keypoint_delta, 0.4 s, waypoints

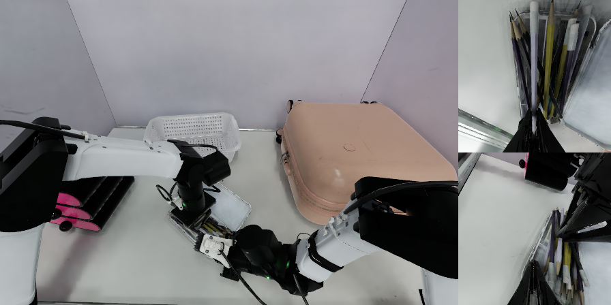R -42 575 260, -79 48 38, 26 -31 92, 0. L -79 553 320, 3 100 -5, 64 2 77, 5. Camera 601, 1 66 75, 100 -2 0

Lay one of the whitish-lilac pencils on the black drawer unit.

R500500501503504498502504498 L495430502503499500510500508
